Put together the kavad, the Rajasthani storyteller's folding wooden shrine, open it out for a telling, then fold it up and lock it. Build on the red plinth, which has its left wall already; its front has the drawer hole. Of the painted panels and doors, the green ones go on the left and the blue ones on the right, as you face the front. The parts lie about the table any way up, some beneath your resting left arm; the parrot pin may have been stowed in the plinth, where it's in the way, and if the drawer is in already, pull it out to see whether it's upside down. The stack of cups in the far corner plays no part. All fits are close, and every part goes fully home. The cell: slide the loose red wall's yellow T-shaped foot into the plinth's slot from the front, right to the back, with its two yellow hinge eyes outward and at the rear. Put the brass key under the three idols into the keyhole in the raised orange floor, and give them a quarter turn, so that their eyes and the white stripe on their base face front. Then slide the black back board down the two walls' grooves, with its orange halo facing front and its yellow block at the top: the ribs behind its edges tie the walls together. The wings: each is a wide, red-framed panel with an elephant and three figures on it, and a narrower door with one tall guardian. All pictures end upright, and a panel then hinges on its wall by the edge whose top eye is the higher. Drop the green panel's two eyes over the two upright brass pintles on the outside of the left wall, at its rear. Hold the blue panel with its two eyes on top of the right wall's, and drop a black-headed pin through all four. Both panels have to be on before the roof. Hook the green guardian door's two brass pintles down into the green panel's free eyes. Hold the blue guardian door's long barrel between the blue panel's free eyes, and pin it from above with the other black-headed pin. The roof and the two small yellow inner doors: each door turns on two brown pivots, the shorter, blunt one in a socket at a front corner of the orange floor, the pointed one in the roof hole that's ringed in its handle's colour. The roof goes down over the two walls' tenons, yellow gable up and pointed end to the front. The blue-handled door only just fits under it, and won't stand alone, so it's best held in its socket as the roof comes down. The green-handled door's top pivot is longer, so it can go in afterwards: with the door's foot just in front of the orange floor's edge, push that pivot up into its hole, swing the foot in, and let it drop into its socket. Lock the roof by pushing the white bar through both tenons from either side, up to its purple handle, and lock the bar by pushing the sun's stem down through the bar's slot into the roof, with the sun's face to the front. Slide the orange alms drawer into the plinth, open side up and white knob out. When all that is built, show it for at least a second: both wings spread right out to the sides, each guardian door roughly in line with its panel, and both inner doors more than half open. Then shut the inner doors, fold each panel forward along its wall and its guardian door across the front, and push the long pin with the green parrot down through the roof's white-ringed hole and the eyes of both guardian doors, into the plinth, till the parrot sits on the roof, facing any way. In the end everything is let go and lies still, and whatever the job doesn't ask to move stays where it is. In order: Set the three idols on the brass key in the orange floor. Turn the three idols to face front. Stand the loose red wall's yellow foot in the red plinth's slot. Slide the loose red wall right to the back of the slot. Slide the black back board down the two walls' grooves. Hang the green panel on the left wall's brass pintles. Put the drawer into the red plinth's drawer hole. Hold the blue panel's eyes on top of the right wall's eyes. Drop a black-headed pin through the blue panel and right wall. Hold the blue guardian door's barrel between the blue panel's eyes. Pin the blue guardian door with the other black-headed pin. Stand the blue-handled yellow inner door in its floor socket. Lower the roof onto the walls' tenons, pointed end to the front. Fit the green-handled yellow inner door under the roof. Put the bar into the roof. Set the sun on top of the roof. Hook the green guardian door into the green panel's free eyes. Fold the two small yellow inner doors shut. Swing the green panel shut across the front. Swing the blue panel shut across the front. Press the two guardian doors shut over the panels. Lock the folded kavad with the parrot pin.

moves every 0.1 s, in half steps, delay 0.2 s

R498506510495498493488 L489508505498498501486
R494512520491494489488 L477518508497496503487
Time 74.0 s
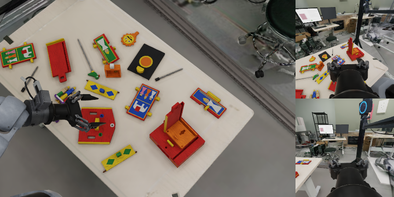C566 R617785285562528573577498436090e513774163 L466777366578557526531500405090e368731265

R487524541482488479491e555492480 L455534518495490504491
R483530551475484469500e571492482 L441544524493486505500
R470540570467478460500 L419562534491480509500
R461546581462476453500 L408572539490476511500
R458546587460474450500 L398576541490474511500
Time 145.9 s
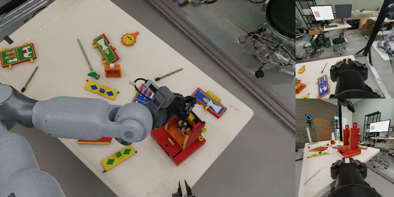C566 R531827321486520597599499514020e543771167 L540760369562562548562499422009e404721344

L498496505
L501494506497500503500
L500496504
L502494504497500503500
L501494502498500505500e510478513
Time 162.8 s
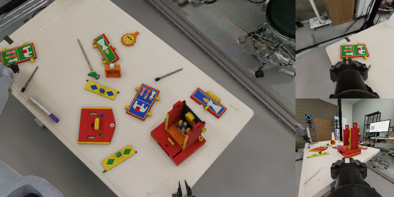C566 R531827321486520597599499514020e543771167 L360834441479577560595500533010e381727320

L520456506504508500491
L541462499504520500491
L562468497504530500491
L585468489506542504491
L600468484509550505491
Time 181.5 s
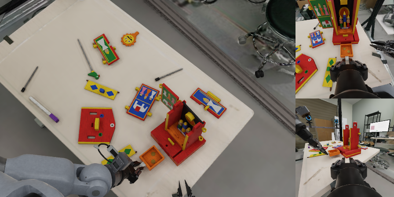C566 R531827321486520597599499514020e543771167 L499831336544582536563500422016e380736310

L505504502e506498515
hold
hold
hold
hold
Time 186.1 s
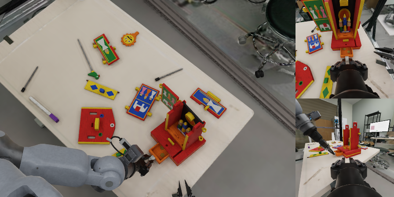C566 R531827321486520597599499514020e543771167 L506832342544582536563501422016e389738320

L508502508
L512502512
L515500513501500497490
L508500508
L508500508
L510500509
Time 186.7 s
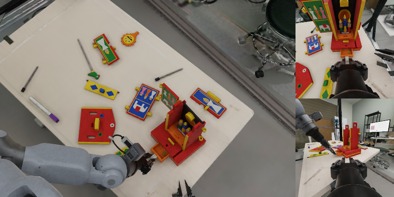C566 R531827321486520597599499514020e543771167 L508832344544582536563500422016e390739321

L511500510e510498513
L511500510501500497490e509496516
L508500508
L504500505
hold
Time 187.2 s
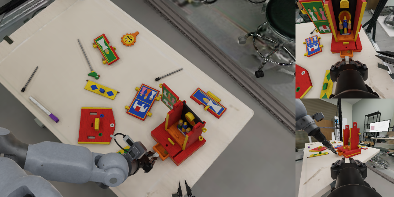C566 R531827321486520597599499514020e543771167 L510832345545581536563500422016e391739322

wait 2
L501498502502500499514
L501498502502500499509
L499500498500500500507
L495506493
L495508493
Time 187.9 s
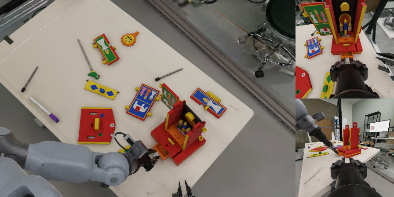C566 R531827321486520597599499514020e543771167 L511831346546580538563500422024e392740322

L495508493
L495508493
L493508494
L503508501
L512506508
L520506515
L523506518
L521506517
L516506512e522502519
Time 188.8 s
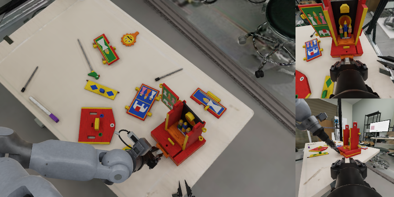C566 R531827321486520597599499514020e543771167 L515831350546580538563500422024e394742323

L507506506e514494518
L506498508
L504496509
L503496507
L503496507
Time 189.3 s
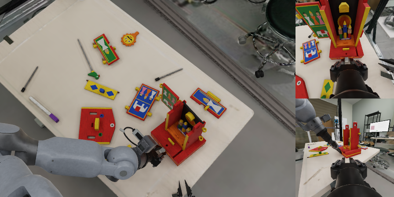C566 R531827321486520597599499514020e541772167 L517833350545581536562500422024e397742325

L503496507
L503496507
L503496507
L503496507
L503496507
L503496507
L503496507
L503496507
Re471508498 L503496507
Re441516496 L503496507
Re427518498 L503496507
R504500500e428516501 L503496507
R506500499e428514506 L503496507
R505500498 L503496507
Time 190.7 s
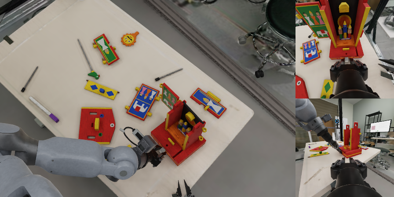C566 R531827321485520597599499515020e533774167 L517833350545581536562500422024e397742325

R505502498 L503496507
L503496507
L503496507
L503496507
L503496507
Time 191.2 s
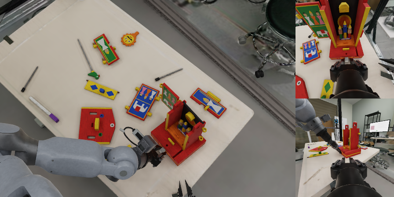C566 R531827321486520597599499514020e526775168 L517833350545581536562500422024e397742325

L503496507
L503496507
L503496507
L503496507
L503496507
L503496507
L503496507
R505502498500496496500 L494490501
R515506495501490493500 L483484492
R536510493505480487500 L475480487
R551514491506476484500 L466486478498498501500
R571520488509472476500 L457490497502492499540
R578518487513470470500 L452494515505486498540
R584514491512478468500 L437494541509478496540
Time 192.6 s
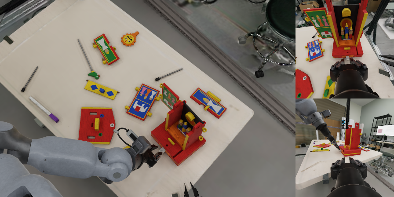C566 R539829318470517594594486532020e536775171 L512828350546579540565500424035e392736325

R575508495512486468500 L428490554512474492535e471456504
R556496499511496471500 L420492571514470492524e474456505
R552488503511506471500 L418494576512468492512
R538472507513516470500 L427502576510468493500
R527462508514522468500 L438508573508472494500
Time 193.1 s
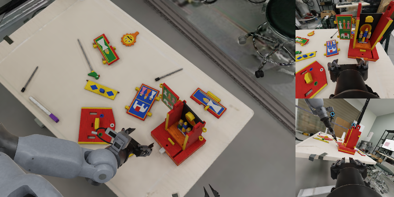C566 R556830318466516593582457538020e546773176 L496824366540570559582501443089e387729325

R509454505514528468500 L460520557503482497500
R503448507516532467500 L475526546502488499500
R490444502517530464506e448502457 L492526532500494500500
R485444500516528462506e450500465 L501524522
R482454493515520465505 L500516509
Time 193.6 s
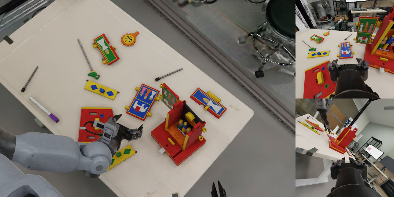C566 R561820319496511599569429511021e537773167 L488826380534565568590500455089e386729324

R480464489515514469500 L496510500
R491480489510506478500 L495508493
R492488492505500487500 L496508495
R498494496503500492500 L496508495
L496508495
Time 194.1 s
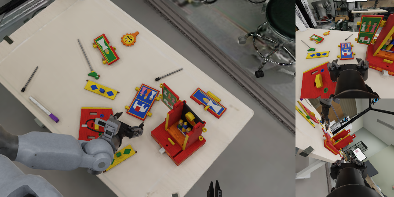C566 R559812317508500600550413496026e530773163 L489827382534565568590500456089e387731324

L495506493
L495506493
L496506495
L497506497
L496504495
L496504495
L497504497
L497504497
L497504497
L497504497
L497504497
L497504497
L497504497
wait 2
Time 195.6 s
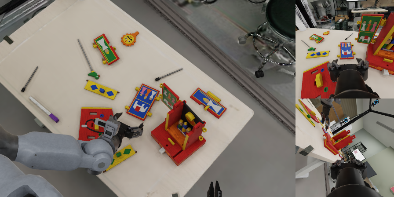C566 R558812317508500600549413496026e530773162 L488828382534566567590500455089e387732323

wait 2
L502506505509498496500
L507512510518498492500
L505522507518500492500
L502522510518500492500
L504520514520500491500
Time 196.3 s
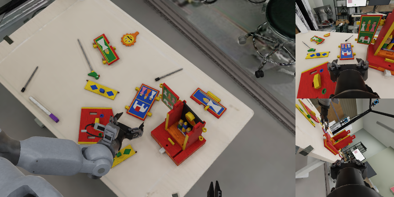C566 R558812317508500600549413496026e530773162 L489830383536557574590500456089e388737320

L505520511520500491500
L505518515511498495500
L506516519
L509504520
L508504514
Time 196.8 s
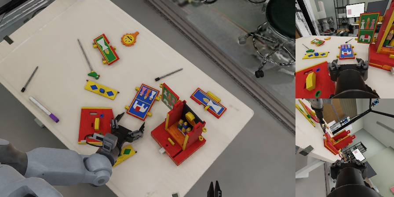C566 R558812317508500600549413496026e530773162 L491834386539546580590501456089e391744315

L505502507
L503498503
L503498501500500500472
L503498501500500500472
L503498501499500498480
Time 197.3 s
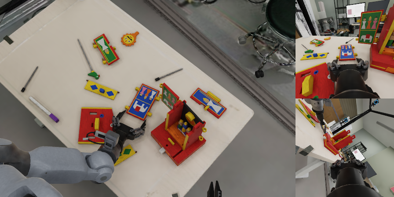C566 R558812317508500600549413496026e530773162 L491835388539546580590501456081e392745316

L501498502499500498484
L501498502500500500484
L500498500500500500484
hold
hold
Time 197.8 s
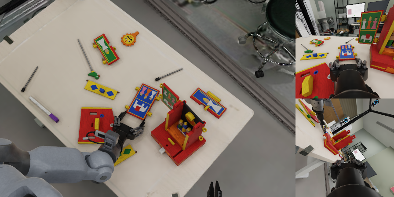C566 R558812317508500600549413496026e530773162 L491835388539546580590500456077e391744316

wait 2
L498490490
L492480482
L483464466500500504490
L476452456497500508490
L473440440491500519490
L467430430485500531490
L476422417480504533490
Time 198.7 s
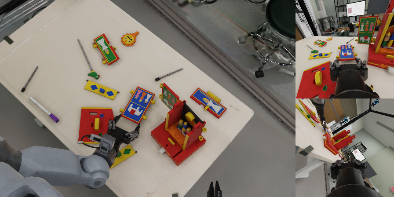C566 R558812317508500600549413496026e530773162 L484827379532552579590508458077e387736319

L482422410476508535490
L497428405473512532490
L510432404474516529490
L527440407475520522490
L540448408474524516490
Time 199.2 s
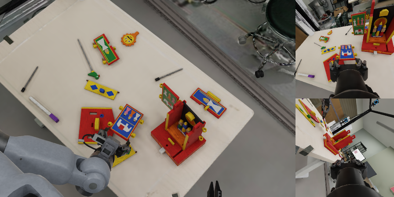C566 R558812317508500600549413496026e530773162 L477812356515577562581526448077e384722327

L557458416477526508490
L570466421481528502490
L586478427483532497490
L599484432483534492490e546540521
L610490447486536489490e555532530
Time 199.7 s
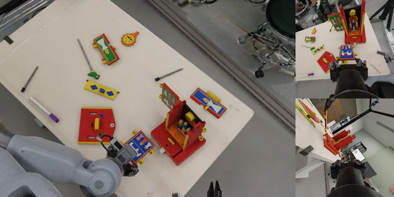C566 R558812317508500600549413496026e530773162 L490804333520589541563520425077e390726330

L619494462492538486490
L622500485496538486490
L624502498498538486490e579470574
L618500524505536487490
L614502535508534488490
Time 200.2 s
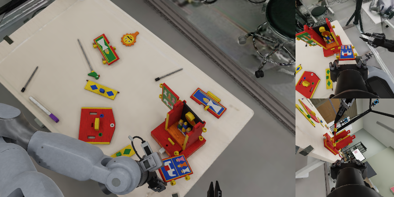C566 R558812317508500600549413496026e530773162 L520803323541589521534506406077e404731338

L594502539509528490490
L575502541510524493490
L550502533507516497490e538472527
L532500527505510498490
L515500515504504498490
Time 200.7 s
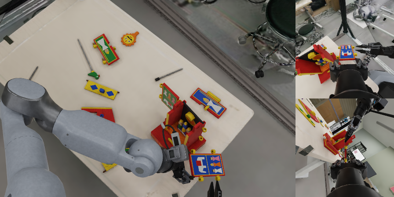C566 R558812317508500600549413496026e530773162 L540803329552584514512509401077e417724349

L508498508
L505498502
L503498501
hold
hold
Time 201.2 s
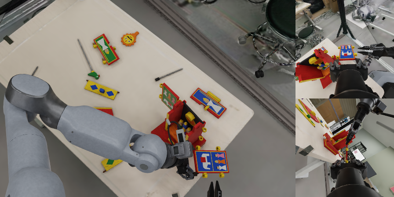C566 R558812317508500600549413496026e530773163 L543803331553584514509511401077e420722350

R503500512
R503502523
R505500531498502501500
R505502531
R505498531
R507500530
R506500528
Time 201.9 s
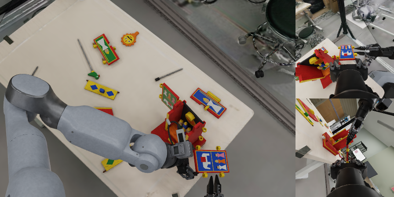C566 R559812323509501600549413496026e530775168 L543803331553583514509511401077e420722351

R505500526
R504500520
R504500514e517500510
R502502505e517498503
hold
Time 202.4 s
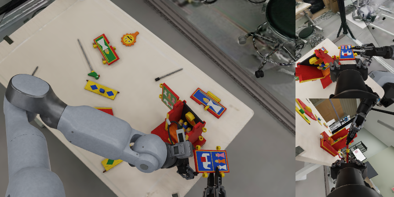C566 R559812329509501600550413496026e531776172 L543803331553583514509511401077e420722351

R504500500498500501475
R504498500500500500475
R504496500500500500484
R502502499500500500493
R502502499500500500493
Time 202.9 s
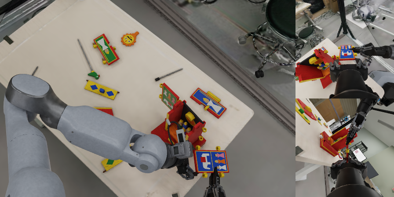C566 R559812329508501600550413497008e533776173 L543803331553583514509511401077e420722351

R502500499500500500493
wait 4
L501500502500500500514
L501500502500500500510
L501500502500500500508
L497504499
L498504501
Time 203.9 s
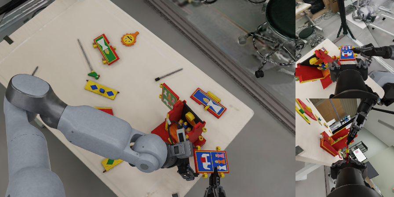C566 R560812329508501600550413497008e533776173 L543803331554583514509511401086e419721351

L498504501
L497504499
L497504499
L497504499
L497504499
L497504499
L497504499
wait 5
R502502499499496507493 L493488499
R504502498495492513493 L485476496
R510500498490484522493 L479464492
R513494499488480532493 L479460492497504499500e483450510
R519492503485478540493 L477474488493512503460e483442510
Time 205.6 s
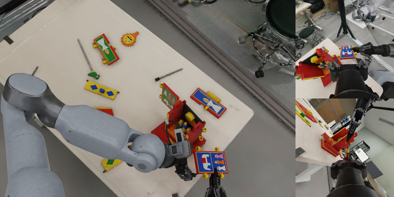C566 R559814329503505600557418502008e535775173 L541801331553584514510511401086e418719351

R515492504481476546493 L478488490487516506460
R511488510481482550493 L478506495486522508460
R505488515480488555493 L476518504486528508470
R491488519480494559493 L468528512489532509481
R488486523481498561493 L462534519491532510491
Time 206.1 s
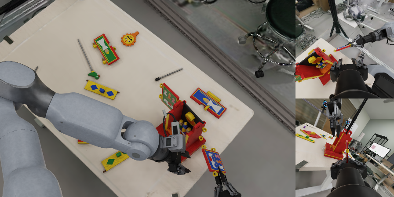C566 R560813330478518596586456528008e546773177 L535798326550586494490499400035e414707353

R486488522483498551493 L455542527498538510500
R492492517487498539493 L447548534501544508500e507472506
R493494525492498521493 L432552548508550508500e504470505
R490496533497498508493 L424554560513554505500
R487496534e514498527 L421550568517554503500
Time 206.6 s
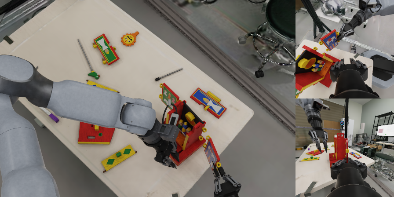C566 R557811335469521593595498532008e547774185 L522809332537589475451496413026e413701353

R486500528e515496520 L421546574523554503500
R493502514 L426538579527554501500
R498500505 L429534577526554499500
L433528585526554499500
L436522587529554500500
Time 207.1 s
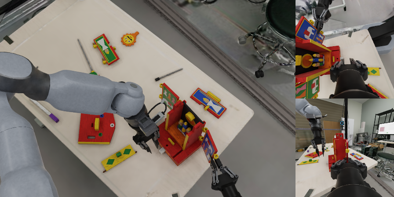C566 R555811341468521593595499532008e549774189 L503820350524595479414511450026e412698353

R498496501 L446514594531554501500
R498496501 L450510594529554502500
Re515494495 L461504598528554503500
Re517492495 L464502601528554505500
L478494604528556505500e505506502
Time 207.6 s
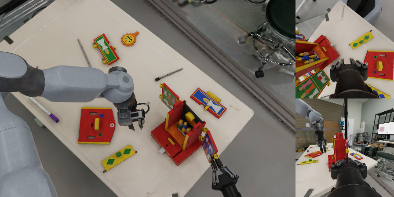C566 R555810341469520593595499532008e550774189 L489824373515599494401516504026e411696352

L487490604527558506500e511506504
L505484605522556505500
L513482604520554506500
L531476604518552505500
L536478600513548505500
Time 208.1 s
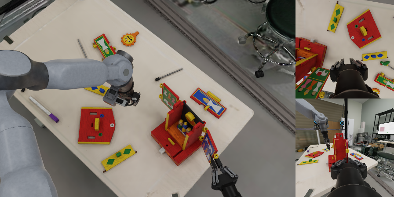C566 R555810341468520593595499533008e551773189 L488822399512599510418504558026e417696354

L552478593508544503500
L554480588505542502500
Re512494497 L557488580503534501500
Re514494496 L554500568500526500500
L541518548500516500500
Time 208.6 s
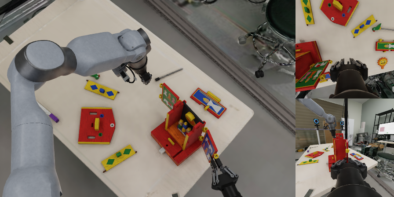C566 R555810341468520593595499532008e552773189 L502818419515598509449500586026e436695359

L524528535500508500500e580520497
L506532519e557514496
L498526514
L494516507
L501506502
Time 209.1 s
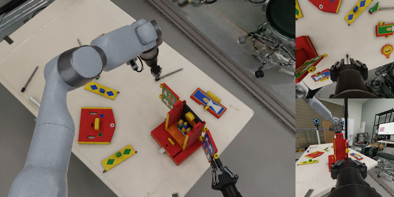C566 R555810341468520593594499533008e553772189 L509824426516598507457500590026e454699359

hold
hold
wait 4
L503512501
L504526500
L504534500
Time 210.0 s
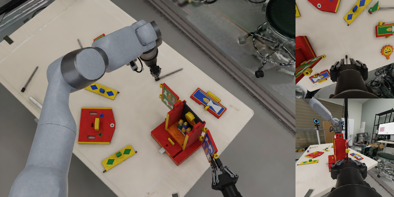C566 R555810341468520593594499533008e553772189 L509825427516598507457500590026e456701359

L505532502
L504526505
L504524505
L502518505e525514493
L502512504e522508495
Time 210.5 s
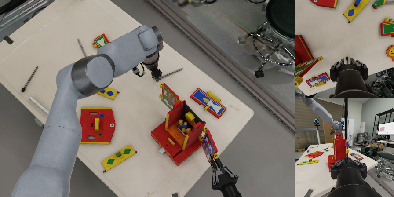C566 R555810341468520593594499533008e553772189 L510833427516598507457500590026e460707358

L492506506
L495500504
L498500501500500500473
L500500500500500500473
L498500501500500500484
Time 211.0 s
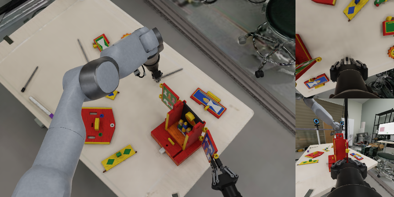C566 R555810341468520593594499533008e553772189 L511834427516598507457500590016e463709357

L498500501500500500490
L498500501500500500490
L498500501501500502490
hold
hold
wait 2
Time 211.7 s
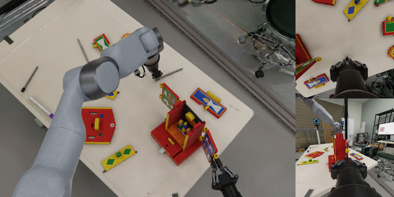C566 R555810341468520593594499533008e553772189 L511834427515599508457500590010e462707357

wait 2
R497504503 L500486500
R495506504 L500472500
R497506503 L502460510503496497490
R501504502 L504456514507494495490
L515452524511484486490
L528448534517478479490
L541442539520466471490e448458506
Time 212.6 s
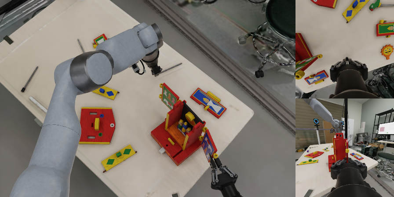C566 R555811341468520593595499533008e553772189 L511825431518597514451496587010e456700359

L556438537521458464490e450466505
L559440530518456461490
Re512494497 L563444523512454458490
Re512494497 L571446517508452453490
L570450510503452448490
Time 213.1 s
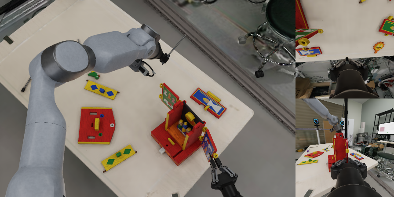C566 R555811342468520593595499533008e553772189 L522810442535584542421502562010e444695360

L569454502498454446490
L569456498495454445490
L570456491492456442490
L570458484489458441490
L567460479486460438490
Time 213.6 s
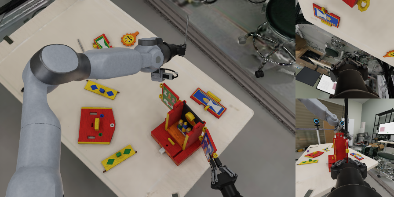C566 R555811342468520593594499533008e554771189 L538799444548565559412540528010e439699359

L568460472482462436490
L565462464479464437490
L564462461476466436490
L560460454475468434490
L554464450473468433490
